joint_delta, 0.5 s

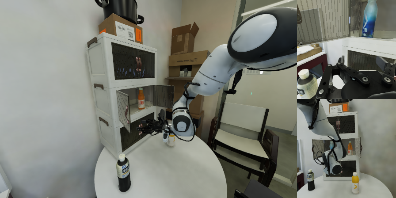R joints -20 31 13 -123 122 113 18, 685 94 280, 73 68 -4, 68 -73 1, 89. Camera 164 339 612, 82 -51 -25, -53 -85 -1

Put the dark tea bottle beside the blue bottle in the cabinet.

R510550514344583438313499
